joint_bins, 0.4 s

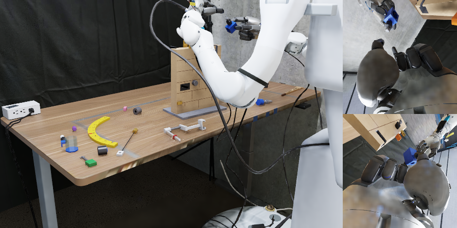R joints -88 -44 5 -134 12 17 -3, 413 -92 374, 25 93 -26, -96 21 -18, 28, tips -79 -145 223, -78 -182 224, -38 -138 130, -17 -140 127, 0 -149 119. L joints 56 26 3 -133 -8 5 -30, 428 -8 442, -17 -94 -30, 96 -23 18, 33, tips -57 149 219, -57 192 220, -22 149 125, -2 151 121, 15 158 110. Camera -520 1135 496, 69 -64 -32, -68 -73 0

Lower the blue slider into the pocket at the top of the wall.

136 133 121 128 131 130 126 0 128 128 128 128 128 128 128 128 128 128 128 128 128 128 128 128 128 128 128 128 128 128 97 128 128 128 128 128 128 128 128 128 128 128 128 128 128 128
